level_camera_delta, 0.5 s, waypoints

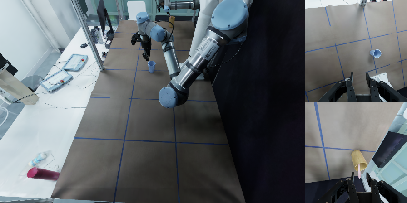R 224 805 2079, 51 79 33, -19 -27 94, 45. L -40 650 877, 6 99 14, 27 -15 95, 44. Camera 1013, 0 82 57, 100 1 0

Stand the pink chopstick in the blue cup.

R516528510501500502496 L500500500500500500501
